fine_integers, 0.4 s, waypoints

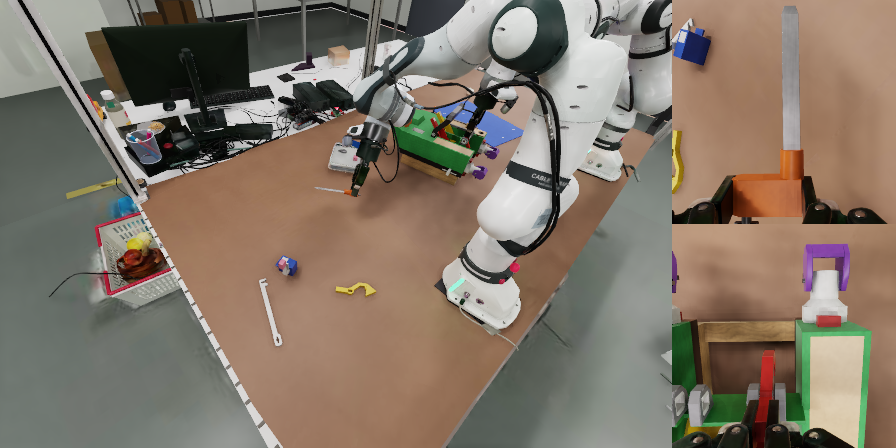R 354 77 190, 4 1 -100, -23 97 0, 10. L 437 606 106, -23 58 -79, 63 -53 -57, 49. Camera -50 1170 752, 47 -48 -74, -66 -75 7
35396,7668,19015,-3615,30814,76,1026,43689,60609,10624,-22924,-9334,-99,4865

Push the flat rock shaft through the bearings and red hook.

35434,7675,19025,-3568,30820,123,22,37896,57226,13598,-22385,-2970,-1225,864
